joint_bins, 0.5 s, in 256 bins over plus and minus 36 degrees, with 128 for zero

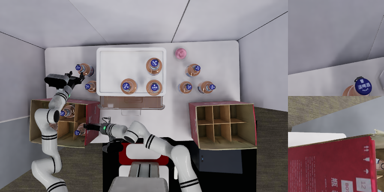R joints 83 114 -141 -49 107 32 -132, 309 262 255, 1 76 -64, 5 64 76, 22. L joints -46 -90 86 52 -45 -60 6, 572 325 233, 57 -8 -82, -13 -99 0, 53. Camera 483 -62 1400, -2 3 -100, -2 -100 -3

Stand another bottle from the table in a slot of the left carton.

128 128 128 128 128 128 128 0 109 124 127 83 122 149 147 219
